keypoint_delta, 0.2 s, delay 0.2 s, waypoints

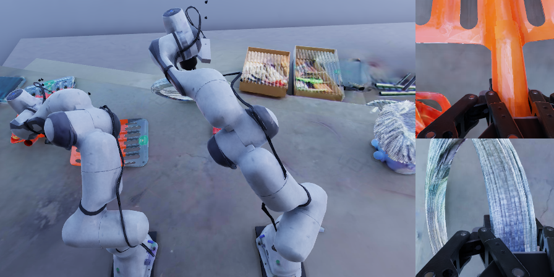R -71 752 821, 18 98 4, 3 4 -100, 49. L -789 1002 673, 0 100 1, 10 1 -99, 28. Camera 1093, -2 83 56, 100 2 0

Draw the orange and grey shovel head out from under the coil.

R504509508502502459499498536 L500498499497499526503500469
